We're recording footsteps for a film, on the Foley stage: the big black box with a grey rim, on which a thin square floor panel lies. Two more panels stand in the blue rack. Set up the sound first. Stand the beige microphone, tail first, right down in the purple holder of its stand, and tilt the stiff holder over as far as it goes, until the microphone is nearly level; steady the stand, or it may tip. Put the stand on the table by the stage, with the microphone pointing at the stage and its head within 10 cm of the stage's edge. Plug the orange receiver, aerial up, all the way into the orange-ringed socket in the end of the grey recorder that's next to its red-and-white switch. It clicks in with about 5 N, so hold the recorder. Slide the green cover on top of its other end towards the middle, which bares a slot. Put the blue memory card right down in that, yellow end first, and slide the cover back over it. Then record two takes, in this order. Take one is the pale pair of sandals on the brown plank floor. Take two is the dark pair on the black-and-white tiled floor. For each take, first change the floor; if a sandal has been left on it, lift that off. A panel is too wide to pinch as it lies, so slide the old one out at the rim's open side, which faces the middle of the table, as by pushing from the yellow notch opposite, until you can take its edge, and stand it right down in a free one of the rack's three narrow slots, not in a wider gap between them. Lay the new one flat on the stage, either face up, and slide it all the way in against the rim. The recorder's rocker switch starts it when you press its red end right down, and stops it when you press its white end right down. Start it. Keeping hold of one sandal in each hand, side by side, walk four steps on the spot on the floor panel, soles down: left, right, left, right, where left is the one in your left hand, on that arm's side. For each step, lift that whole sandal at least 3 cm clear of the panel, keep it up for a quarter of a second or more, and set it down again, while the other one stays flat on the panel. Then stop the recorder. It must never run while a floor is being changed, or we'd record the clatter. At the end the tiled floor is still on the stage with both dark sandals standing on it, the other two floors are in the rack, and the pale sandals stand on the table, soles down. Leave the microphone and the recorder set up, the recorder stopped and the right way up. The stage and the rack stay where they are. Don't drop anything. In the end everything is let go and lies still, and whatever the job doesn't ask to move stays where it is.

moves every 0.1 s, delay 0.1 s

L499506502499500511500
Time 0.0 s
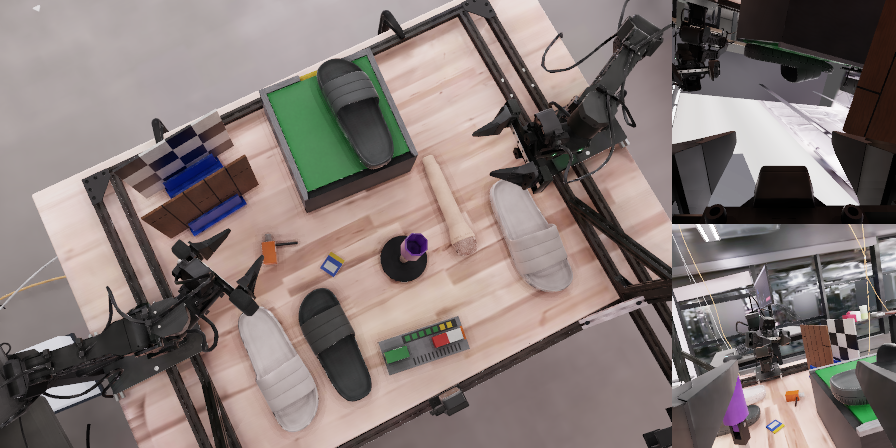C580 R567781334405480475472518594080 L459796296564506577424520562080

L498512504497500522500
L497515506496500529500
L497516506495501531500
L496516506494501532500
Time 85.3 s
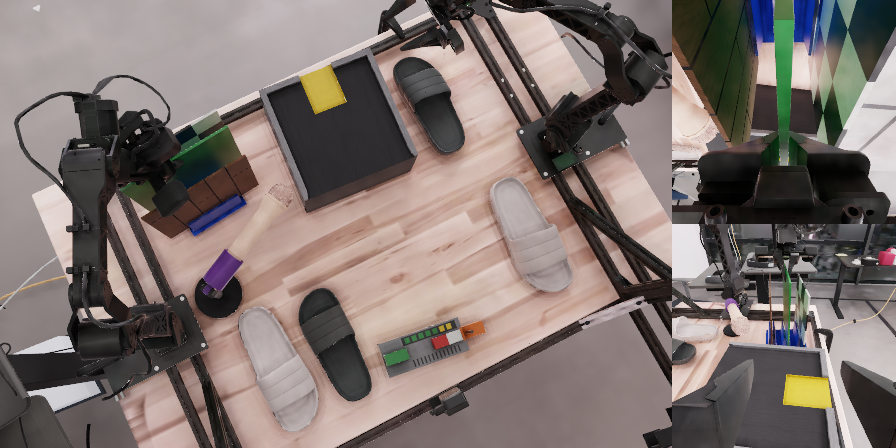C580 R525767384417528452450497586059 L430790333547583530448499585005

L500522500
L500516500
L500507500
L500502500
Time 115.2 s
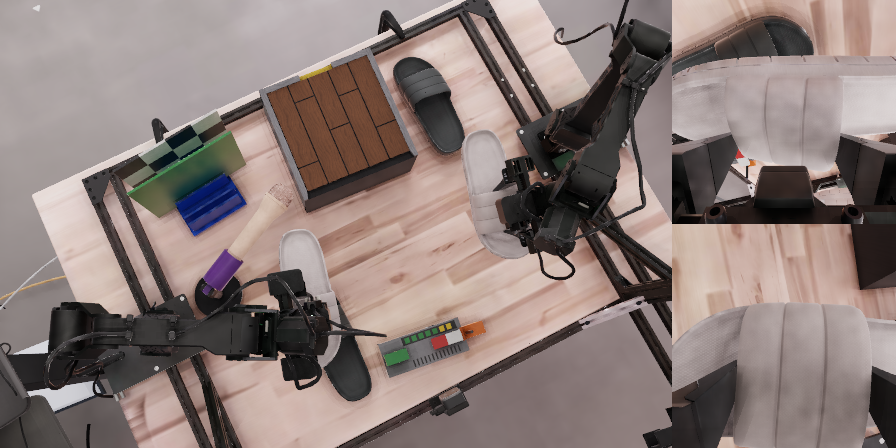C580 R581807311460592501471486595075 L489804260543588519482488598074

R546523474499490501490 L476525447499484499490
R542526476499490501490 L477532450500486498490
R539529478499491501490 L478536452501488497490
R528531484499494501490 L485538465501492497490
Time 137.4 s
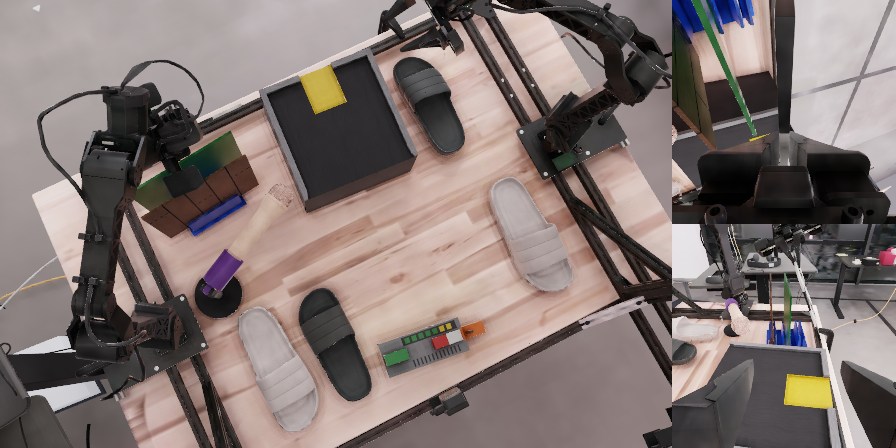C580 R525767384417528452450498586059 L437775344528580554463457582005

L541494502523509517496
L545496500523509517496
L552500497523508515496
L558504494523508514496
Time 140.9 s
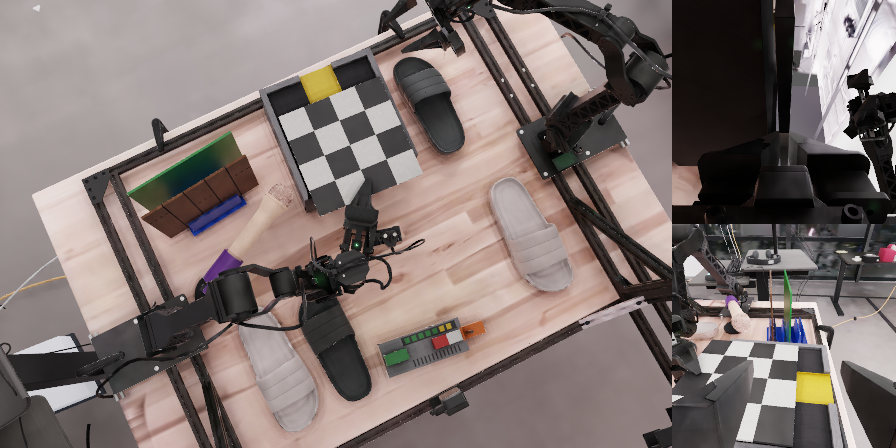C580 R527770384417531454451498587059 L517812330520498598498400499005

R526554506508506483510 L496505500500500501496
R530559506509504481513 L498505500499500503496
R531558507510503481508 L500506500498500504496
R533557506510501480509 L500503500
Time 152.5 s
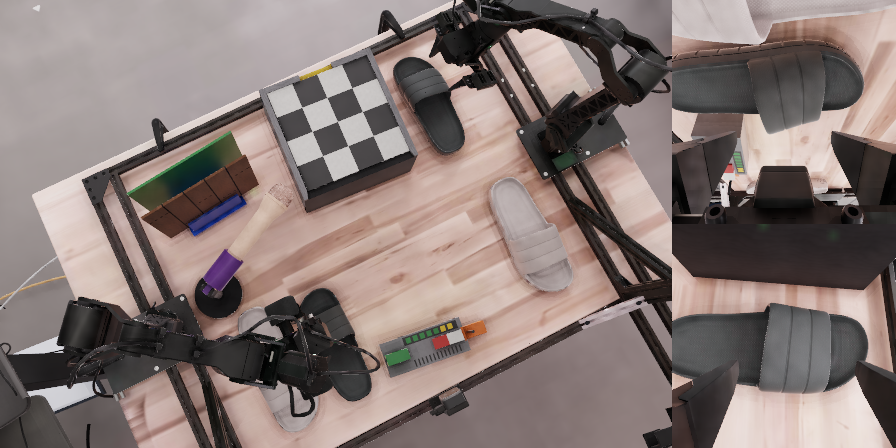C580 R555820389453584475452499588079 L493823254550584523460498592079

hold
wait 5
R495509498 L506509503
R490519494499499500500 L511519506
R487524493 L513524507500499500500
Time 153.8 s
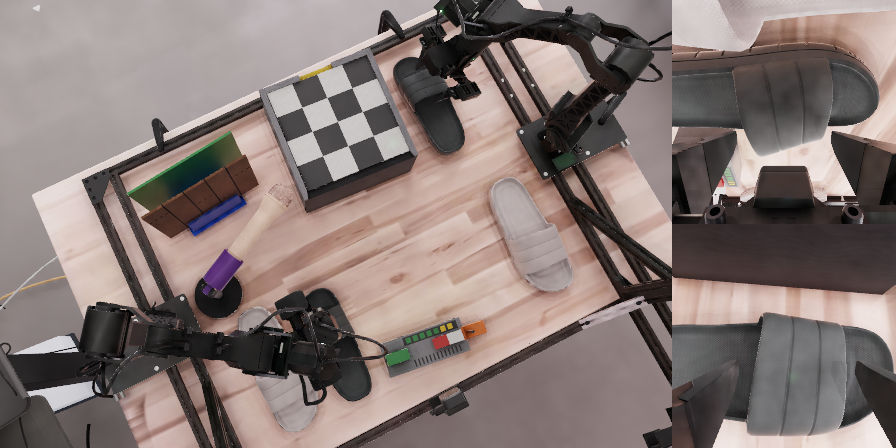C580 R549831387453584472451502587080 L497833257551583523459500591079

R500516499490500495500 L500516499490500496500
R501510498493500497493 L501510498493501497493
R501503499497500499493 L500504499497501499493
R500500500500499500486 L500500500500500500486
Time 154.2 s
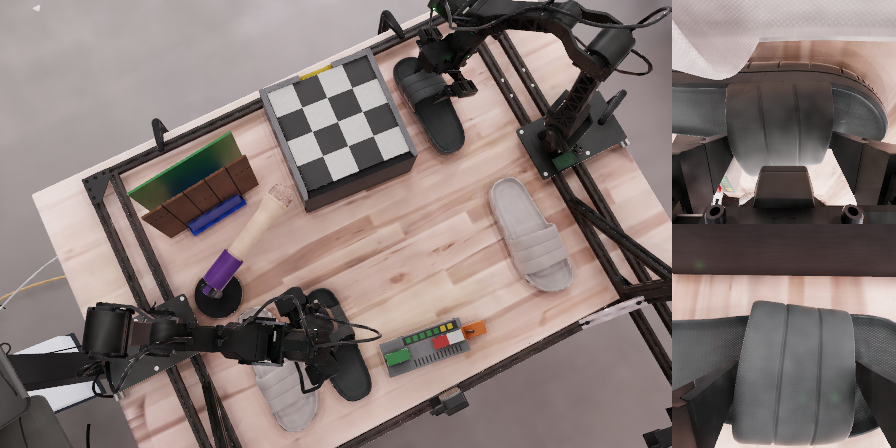C580 R549835387457583465452512587076 L497838258555582515459511590075

R500500500500500500486 L499500500500500500486
R500500499500500500486 L500500500500500500486
R500500500500500500486 L499501500500500500486
R500501500500500500493 L500500499500500500493
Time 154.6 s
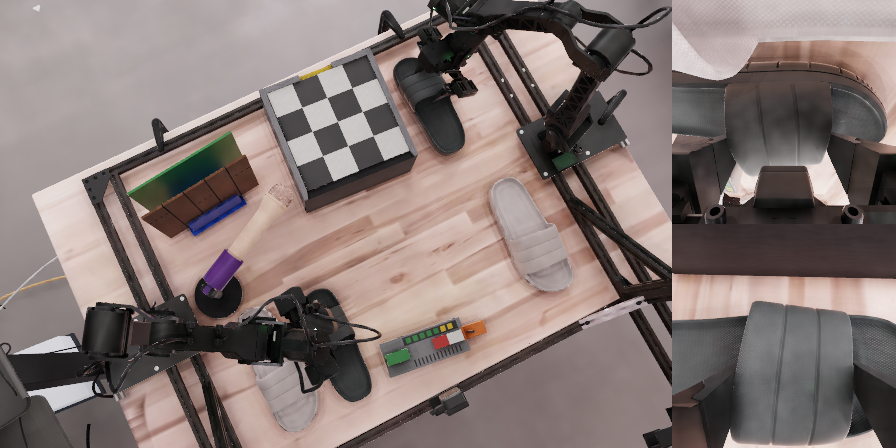C580 R549835387457583465451511586069 L497838258555582515459511591068

R500501500500500500493 L499501500500500500493
R501500500500500500493 L500500500500500500493
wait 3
R500490500 L500486500
R500480499 L500472500
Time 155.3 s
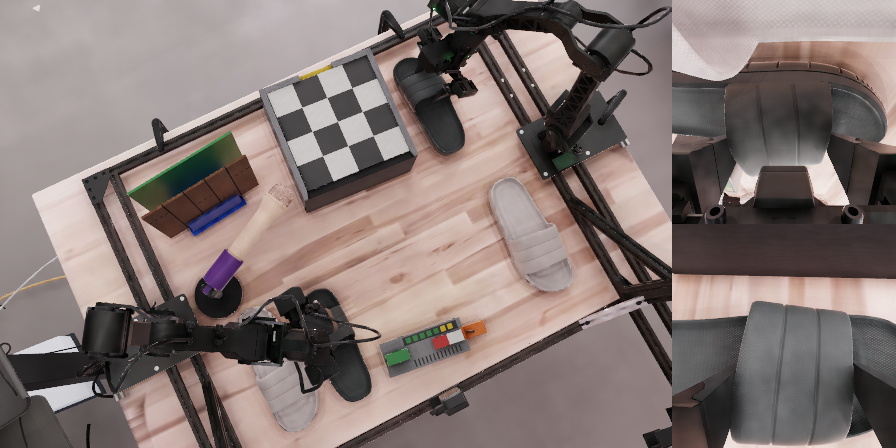C580 R549835387457583465451511587069 L497837257555582515459511591068

R499472500 L502456505
R500469500 L502450509
R499465501 L505453528500502501490
R499463501 L507461544500504502490
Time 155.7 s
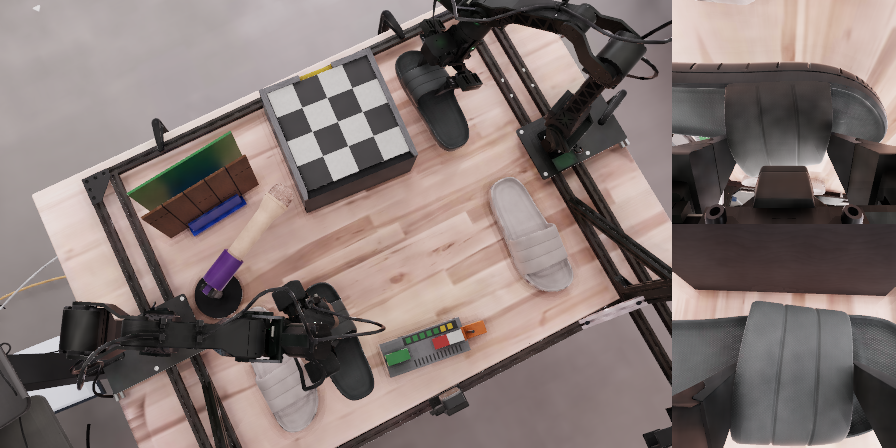C580 R549826387457583465451512586069 L497823259554583515458511590068

R500462500 L508467554500506501490
R500462500 L508471555501507500490
R493464496 L507474557501507499490
R486466493 L506476558501507499490
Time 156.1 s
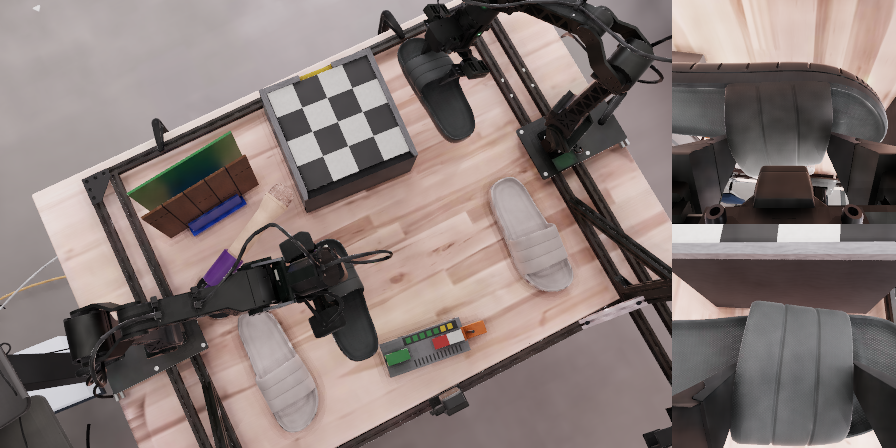C580 R549809387457583465451511586069 L501808282554584511465510593068

R478470489 L505477558501507498490
R473472487 L503479559501507497490
R468478484 L499481561501506497490
R465482483500501500490 L496482561501504498490
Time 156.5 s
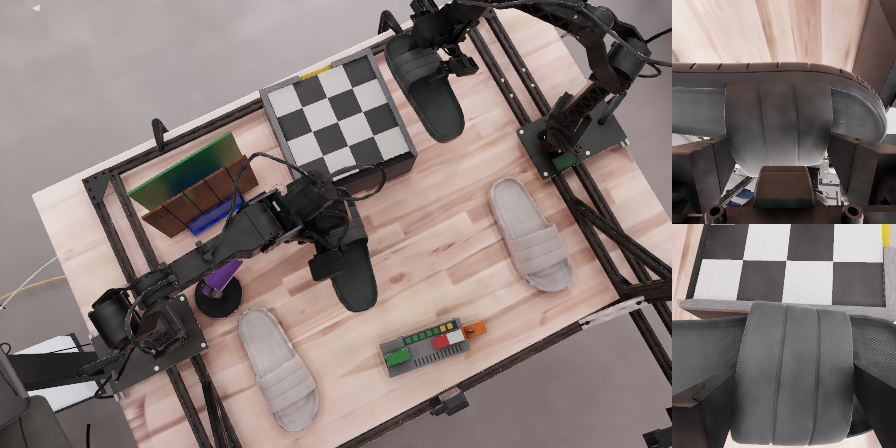C580 R539798382457583465451511586069 L503800306557582506474511596068

R462487482500503500490 L491484560
R461489481500504500490 L488486560501499500490
R463494482500504500490 L483490559500496500490
R466497483500504501490 L480492560500494501490
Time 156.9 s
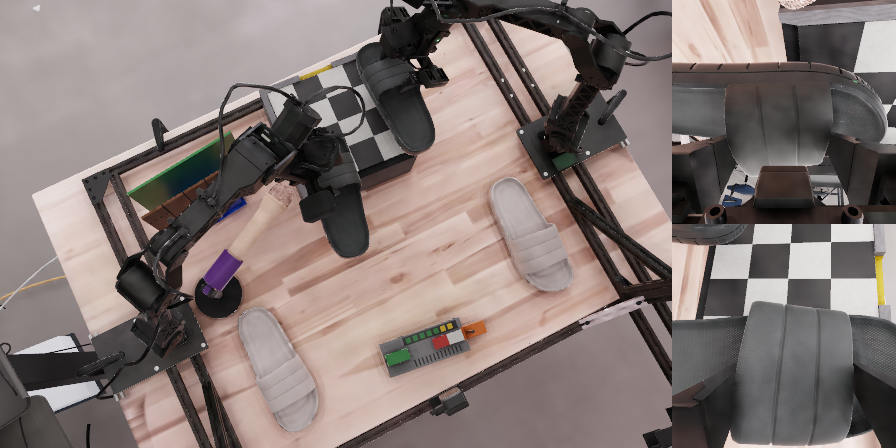C580 R524793375456583466454512588069 L499795330557582506475510596068

R472504487500504501490 L477496558500493501490
R476508488500504501490 L475499557500492501490
R485513494 L480510544500493500490
R493516498 L486518532501495500490
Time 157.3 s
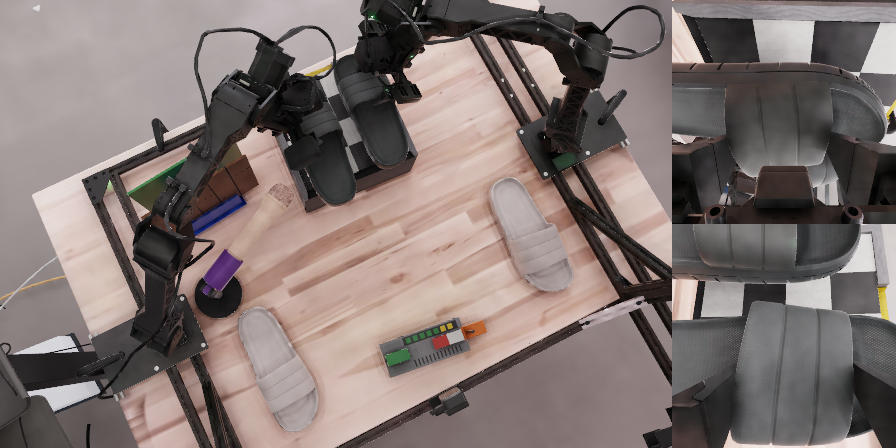C580 R514795369454583468458511590069 L489794353555582511465511593068

R499516499 L494525516
R499514500 L499526506
R500511500 L501520500
R500508500 L501514500
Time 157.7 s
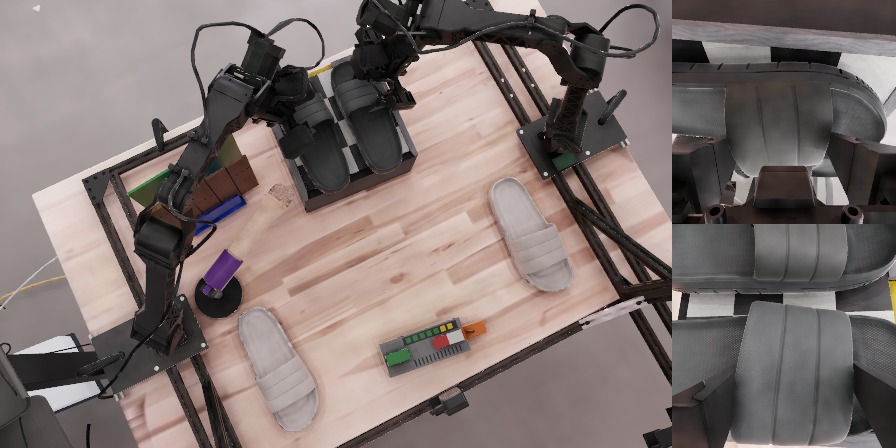C580 R513802369454583469459511590069 L487804359555583513462511592068

R500505500 L500506501
R500502500 L500502500
L500502500
R500502500 L500502500
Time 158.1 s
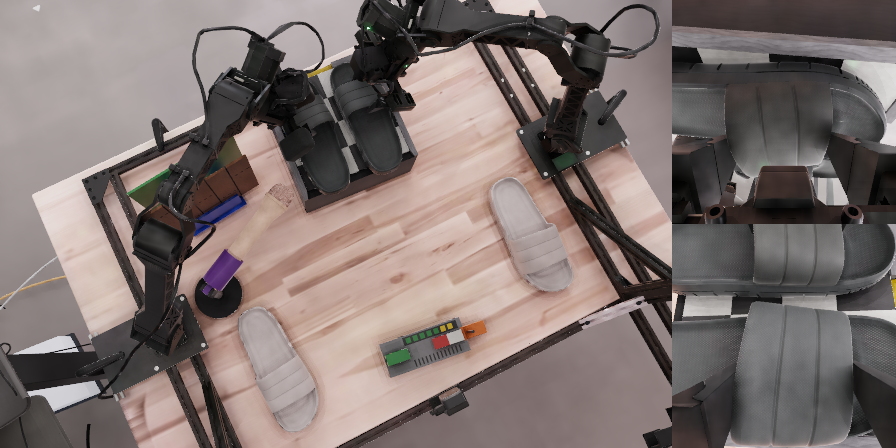C580 R513803369453583469459511590069 L487805359556582513463510592068

R500502500
L500502500
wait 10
R500500500
R500499500 L500499501
L500485500
L500472499
L499466499
L500464499
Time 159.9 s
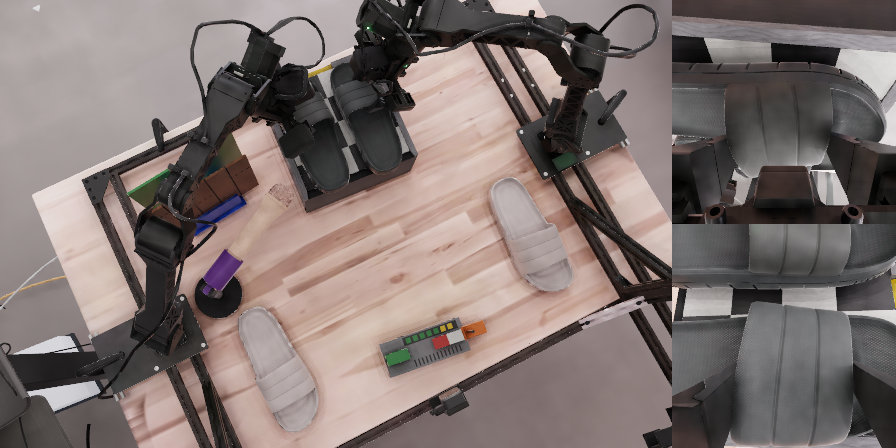C580 R513802369454583469459511590069 L487800359555583513462510592068

L500479499
L500491499
L501499500
L501498500
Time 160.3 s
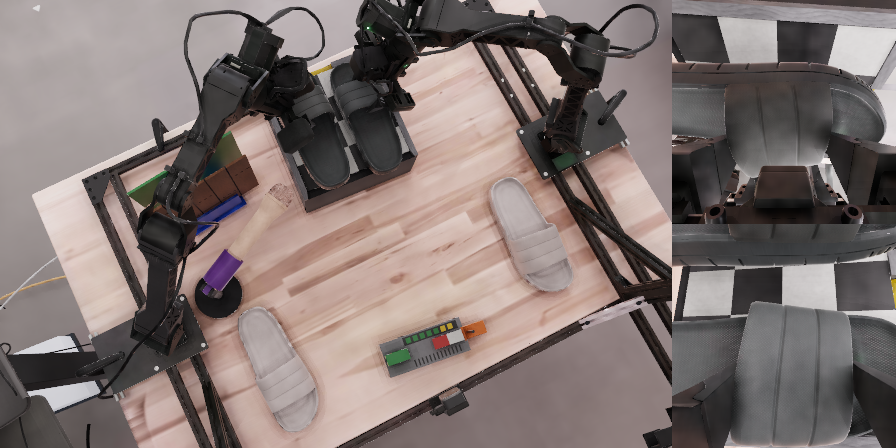C580 R513802369454583469459511590069 L487793359555583513462510592068

L501510500
L500524500
L500529502
L501527501
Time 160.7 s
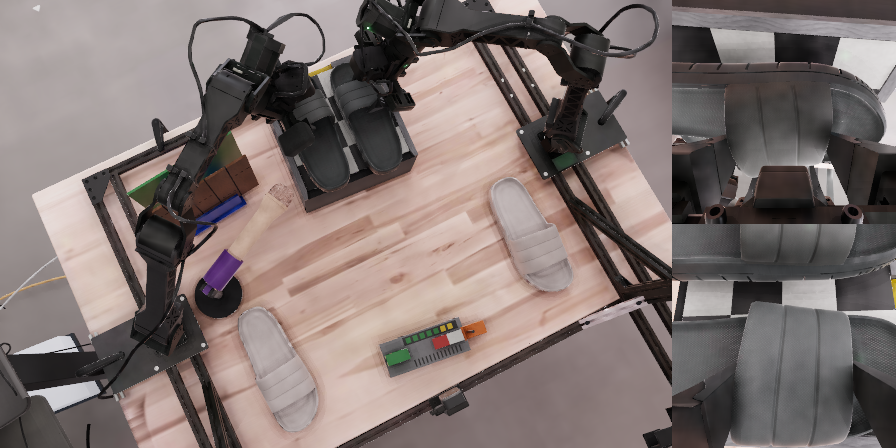C580 R513802369454583469459511590069 L487800359555583513463511592068

L500516501
L500509500
L501502500
hold
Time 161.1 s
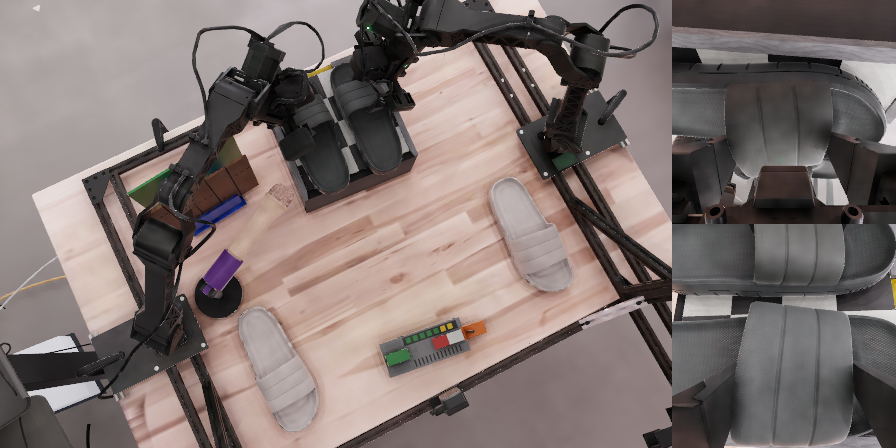C580 R513802369454583469459511590069 L487805359555582513463510592068

R500487500
R501474501
R500465500
R500465499
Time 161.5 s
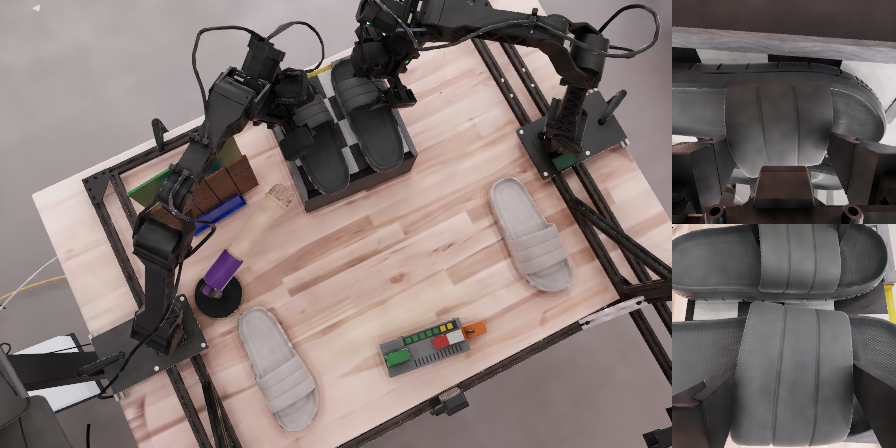C580 R513797369454583469459512590068 L487805359555582513463510592068

R500479500
R500492500
hold
hold
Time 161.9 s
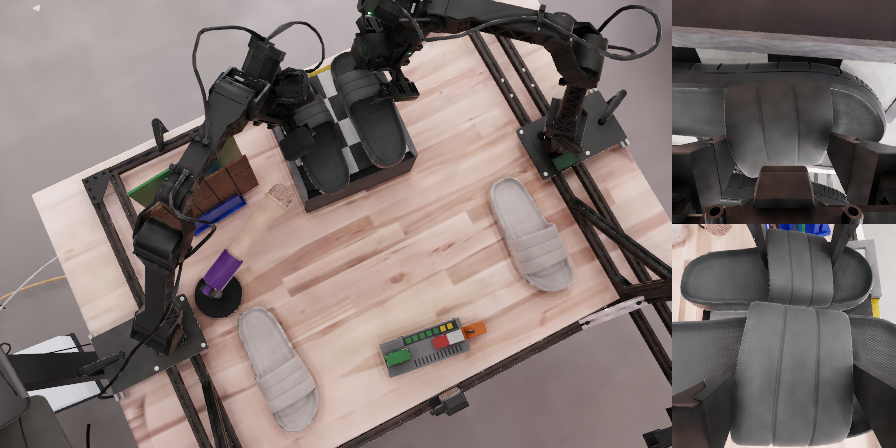C580 R513790369454583469459511590068 L487805359555582513463510592068

R499512500
R499525500
R499531500
R500528500
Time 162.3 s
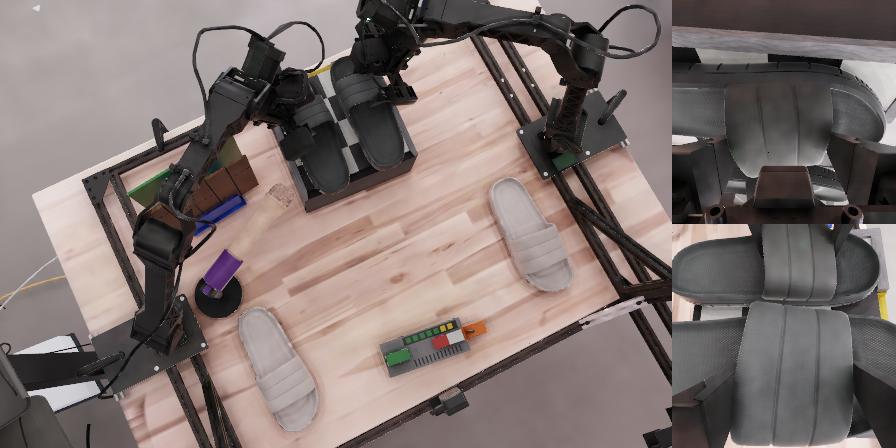C580 R513796369454583469459511590068 L487806359555582513463510592068

R500518500
R500510500
R499502500
R500501500
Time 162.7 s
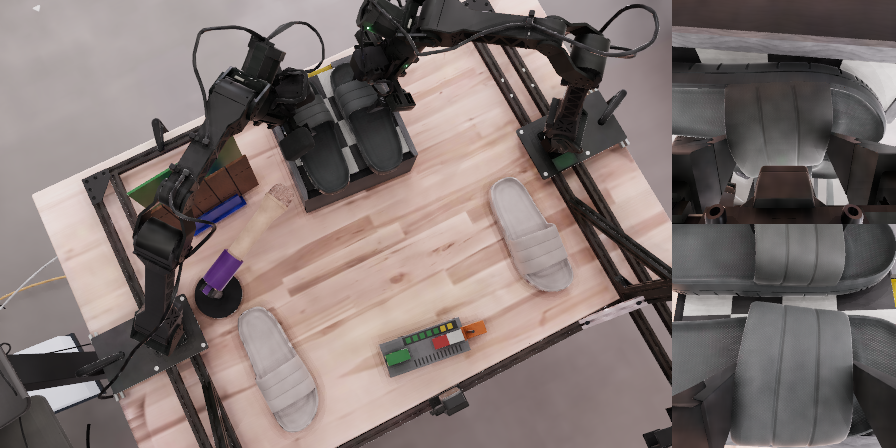C580 R513802369454583469459511590068 L487806359555582513463510592067

L500487499
L499473499
L500465499
L500464499
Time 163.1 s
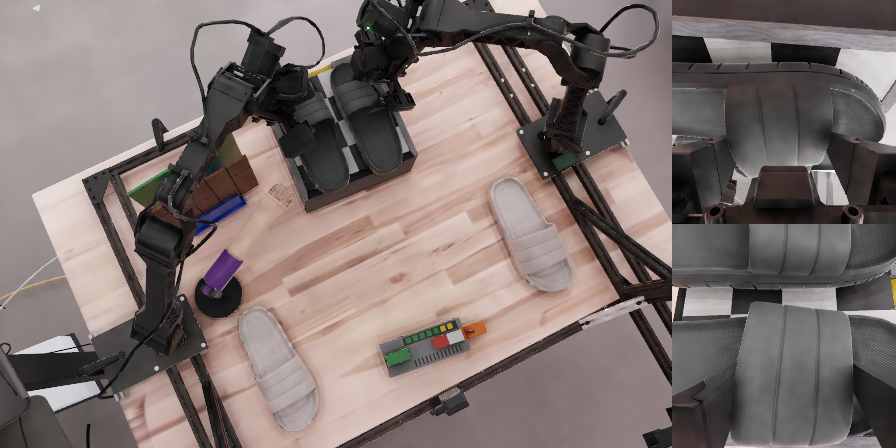C580 R513802369453583469459511590068 L487800359555583513462510592067

L500479499
L499492499
hold
hold
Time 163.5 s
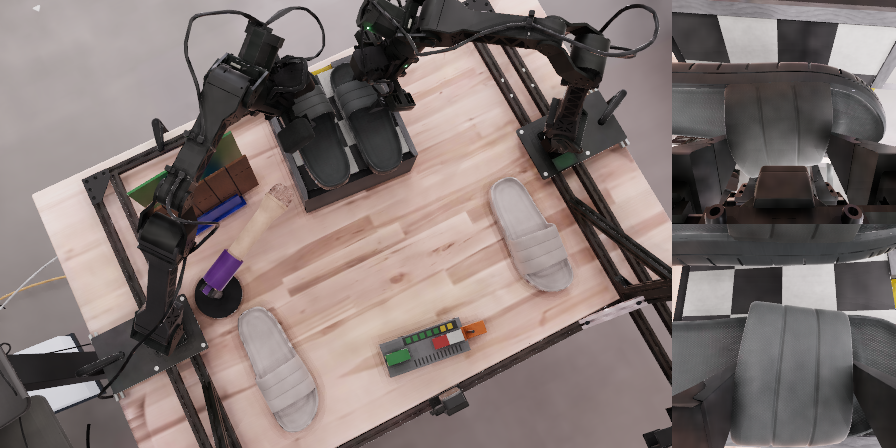C580 R513803369454583469459511590068 L487793359555583513463510592067

L501511500
L501523501
L500530501
L500527501
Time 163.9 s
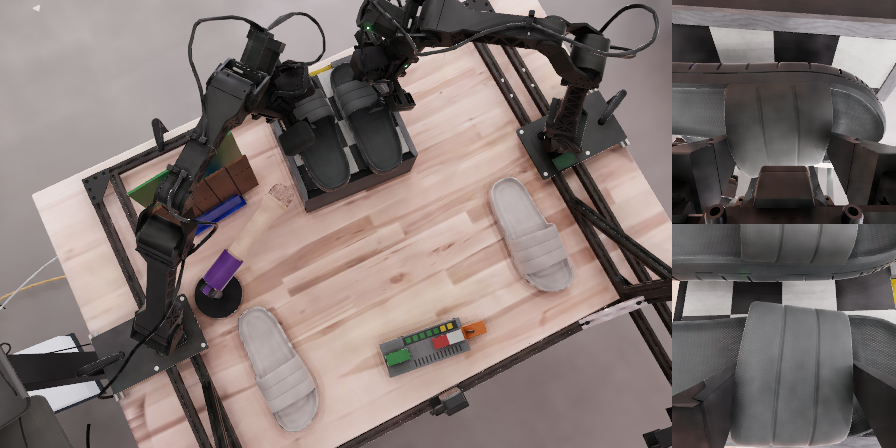C580 R513803369454583469459511590068 L487800359555583513463511592067

L500517500
L500509500
L500502500
hold
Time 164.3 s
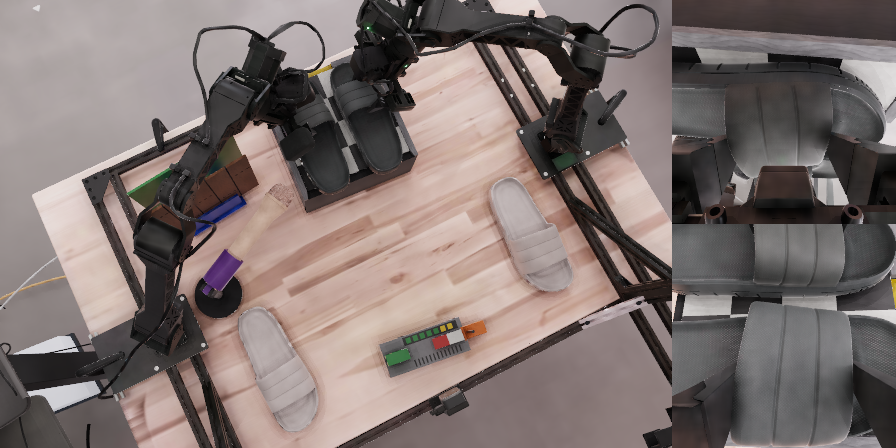C580 R513803369454583469459511590068 L487805359555582513463510592067

R500486500
R500473500
R500464500
R500464500
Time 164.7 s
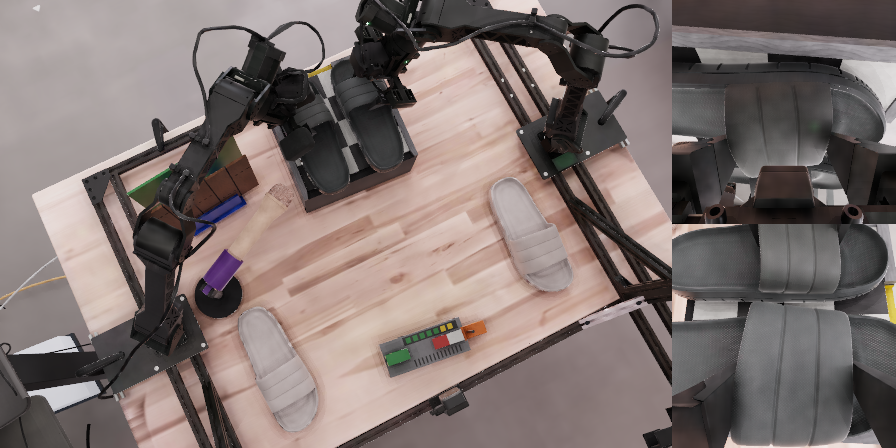C580 R513797369454583468459512590068 L487805359555582513463510592067

R500478500
R500492500
hold
hold
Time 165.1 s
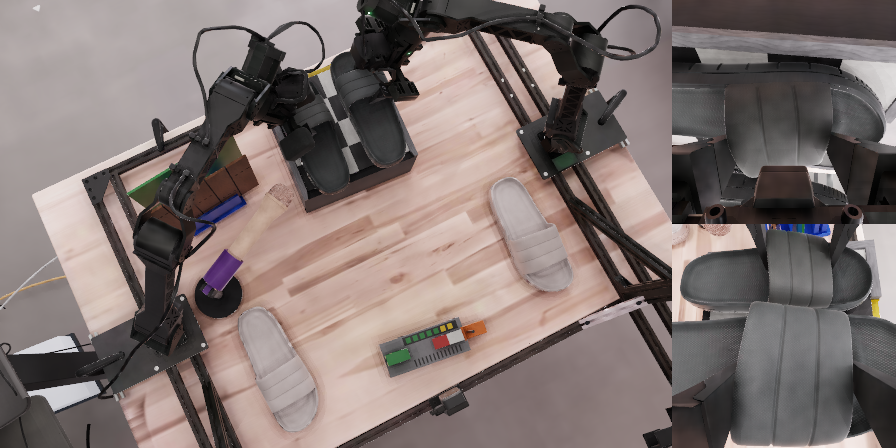C580 R513790369454583469459512590068 L487806359555582513463510592067

R500512500
R500525500
R499530500
R499527500
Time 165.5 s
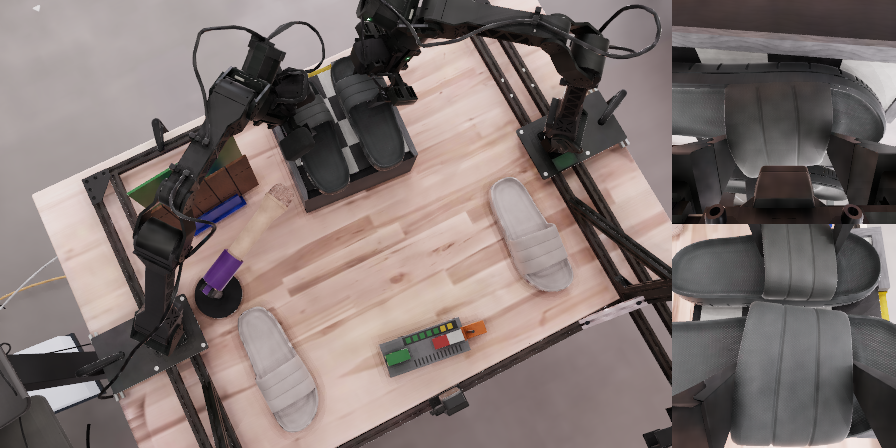C580 R513797369454583469459512590068 L487806359555582513463510592067

R500517500
R500510499
R500502499
hold
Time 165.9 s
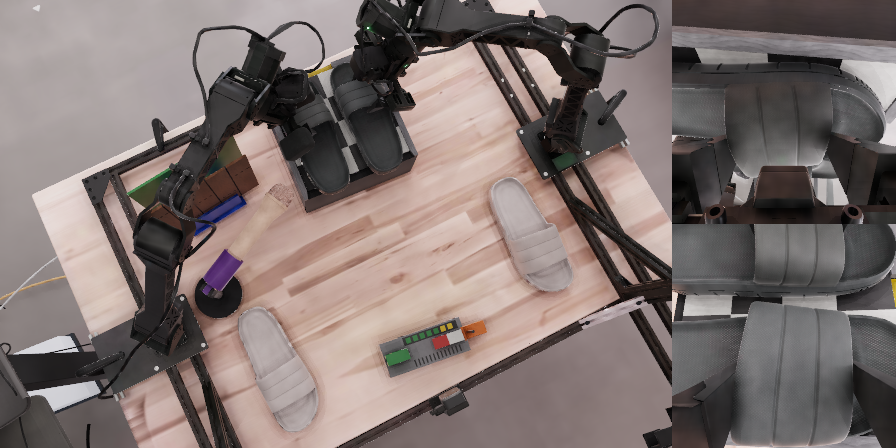C580 R513802369454583469459511590068 L487806359555582513463510592067

hold
hold
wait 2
R500500500500500500514 L500500500500500500514
R500500500500500500513 L500500500500500500513
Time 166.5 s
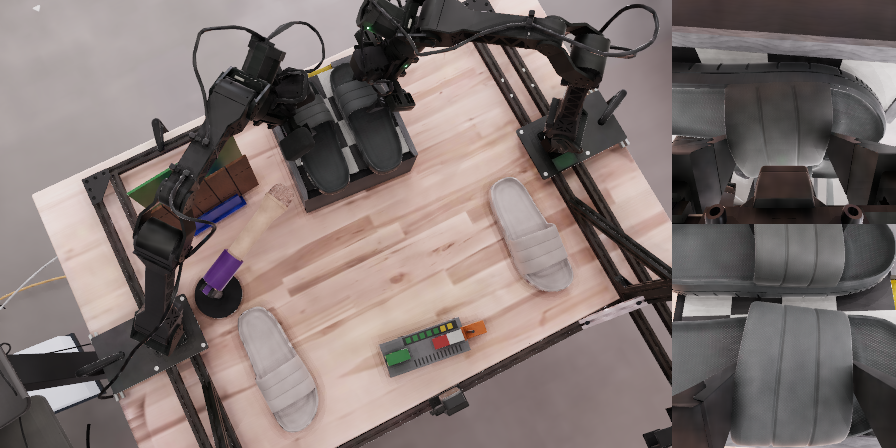C580 R513802369453583469459511590069 L487806359555582513463510592068

R500499500500500500510 L499500500500500500510
L499498500
R505490503 L494489498
R510480507 L489480497
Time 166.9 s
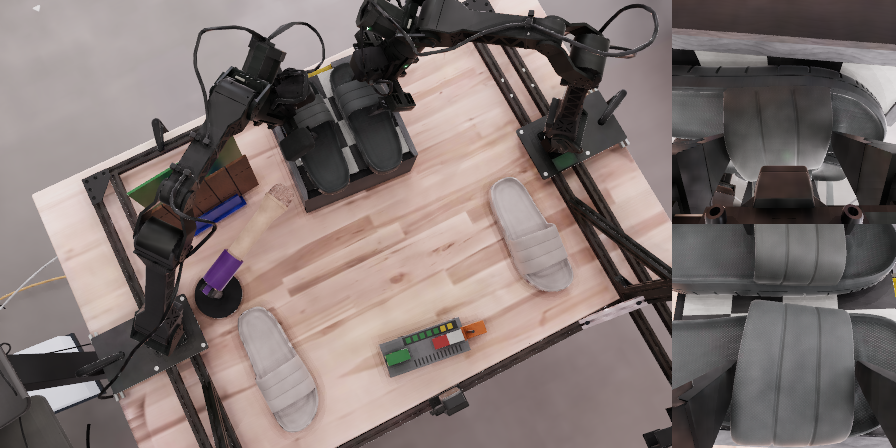C580 R513802369454583469459511590079 L487806359555583513462511592079

R512470508 L487470497
R511466507 L488466496
R523466493502501498500 L504470479498502503486
R535468478504502495500 L520476463496504507486
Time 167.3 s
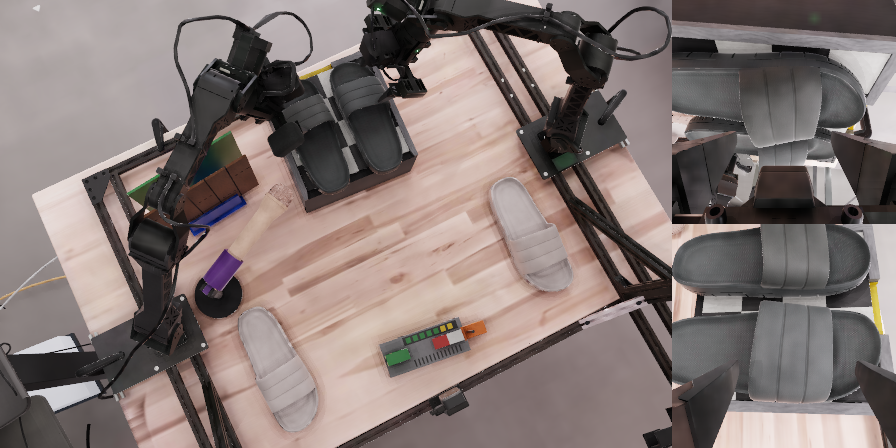C580 R518791371454583469459511590079 L483795357555583513463510592077

R544478467506503495500 L533490452495505509480
R547487465507503496500 L535501450496504509488
R548493462506501498500 L536509451496504509484
R549495460505499499500 L537510451497505509489
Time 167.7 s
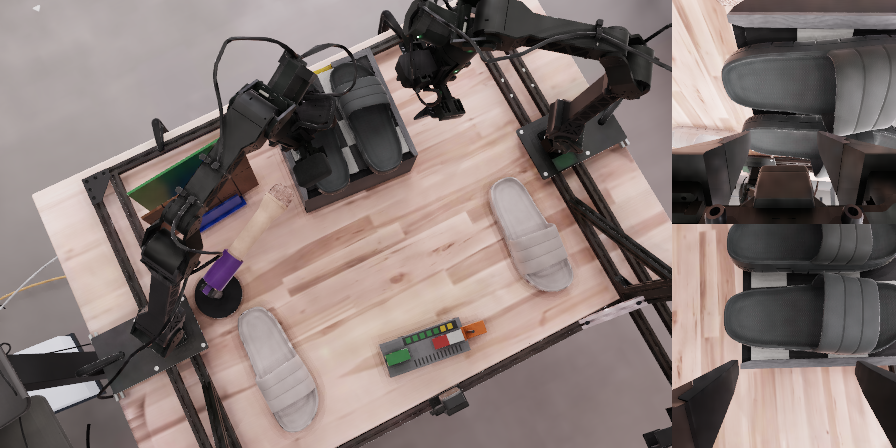C580 R535783358458588477462506592079 L495791338545589505468512594054

R548498460504497501500 L536511451498504507485
R547499460503495503500 L537513452500504506490
R547500459501492505500 L537514452500503505485
R547500459500489506500 L537514453501502504490
